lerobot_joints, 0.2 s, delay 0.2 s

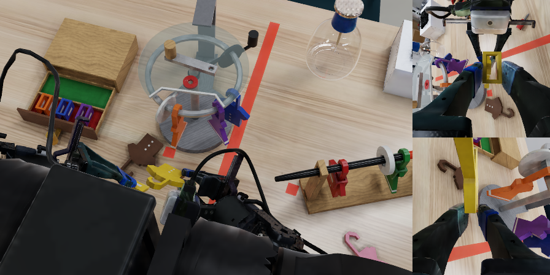R joints 9 31 -66 82 -24 -5 5, 220 46 93, 48 77 -42, 75 -12 65, 8. L joints -9 -83 72 119 16 7 -17, 143 88 190, 32 -80 -51, -76 11 -64, 19. Camera -49 -77 800, 43 14 -89, 31 -95 0
{"right_j1.pos": 8.8, "right_j2.pos": 30.7, "right_j3.pos": -66.3, "right_j4.pos": 82.3, "right_j5.pos": -23.6, "right_j6.pos": -4.8, "right_j7.pos": 4.7, "right_grip.pos": 9, "left_j1.pos": -9.0, "left_j2.pos": -82.5, "left_j3.pos": 71.6, "left_j4.pos": 118.9, "left_j5.pos": 15.8, "left_j6.pos": 7.0, "left_j7.pos": -16.7, "left_grip.pos": 20}

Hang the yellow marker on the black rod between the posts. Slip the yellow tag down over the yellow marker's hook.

{"right_j1.pos": 8.8, "right_j2.pos": 30.7, "right_j3.pos": -66.3, "right_j4.pos": 82.3, "right_j5.pos": -23.6, "right_j6.pos": -4.7, "right_j7.pos": 4.7, "right_grip.pos": 0, "left_j1.pos": -10.6, "left_j2.pos": -78.6, "left_j3.pos": 71.4, "left_j4.pos": 117.3, "left_j5.pos": 18.7, "left_j6.pos": 3.8, "left_j7.pos": -16.3, "left_grip.pos": 0}
